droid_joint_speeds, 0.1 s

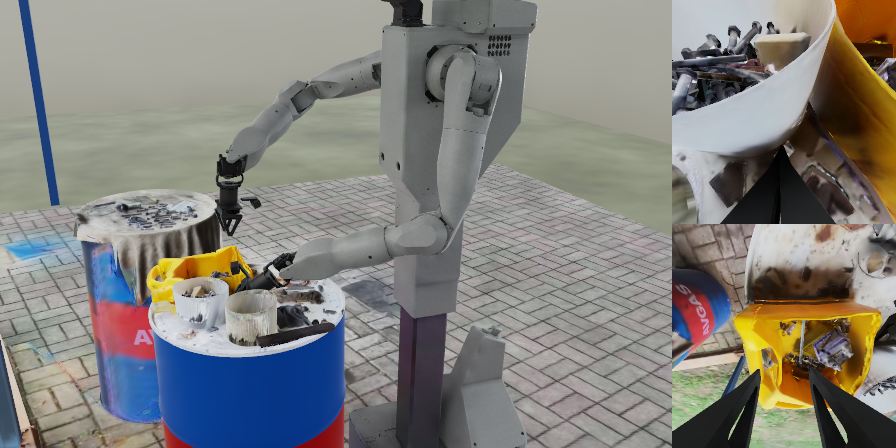R joints -64 -47 91 86 47 44 55, 602 -218 172, 8 1 -100, -7 100 0, 49. L joints 13 10 -40 -67 28 15 -20, 639 5 15, 80 -17 -58, -22 -98 -1, 0. Torso joints -30. Base. Camera 881 1727 900, -30 -89 -34, -95 31 0

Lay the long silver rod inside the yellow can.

[0.00, 0.00, 0.00, 0.00, 0.00, 0.00, 0.00, 0.44, -0.09, -0.05, 0.13, -0.11, 0.09, 0.14, -0.24, 1.00, 0.000, 0.000, 0.000, 0.00]
